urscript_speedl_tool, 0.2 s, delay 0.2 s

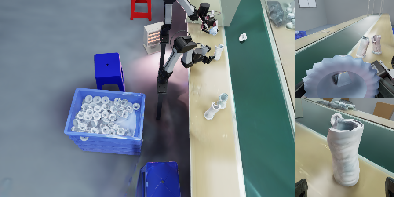R 494 1300 1067, 85 18 50, 53 -16 -83, 86. L 491 1150 1165, 34 1 -94, -94 0 -34, 69. Camera 1389, 0 89 46, 100 0 0

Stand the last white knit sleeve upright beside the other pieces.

speedl(in_tool([-0.007, -0.003, -0.002, 0.02, -0.01, 0.00]), a=5) # right
rq_move(31) # right
speedl(in_tool([0.000, 0.000, 0.000, 0.00, 0.00, 0.00]), a=5) # left
rq_move(183) # left
